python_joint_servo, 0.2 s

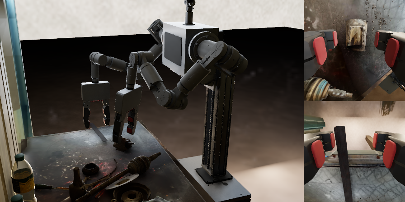R joints 140 -98 71 63 10 -112 -70, 545 -360 -6, 2 -1 -100, -100 -3 -2, 106. L joints -124 -110 156 -91 -22 112 -29, 457 35 78, 10 -14 -98, -79 -61 0, 106. Torso joints 579. Base. Camera 811 1574 856, -30 -89 -34, -95 32 0
right.servo_j([2.448, -1.702, 1.237, 1.106, 0.173, -1.951, -1.228])
right.gripper.move(0.106)
left.servo_j([-2.161, -1.928, 2.727, -1.592, -0.383, 1.949, -0.502])
left.gripper.move(0.106)
torso.move(0.579)
base.move(0.000, 0.000, 0.000)

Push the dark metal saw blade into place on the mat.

right.servo_j([2.502, -1.713, 1.237, 0.995, 0.186, -1.912, -1.229])
left.servo_j([-2.134, -1.903, 2.753, -1.564, -0.369, 1.886, -0.495])
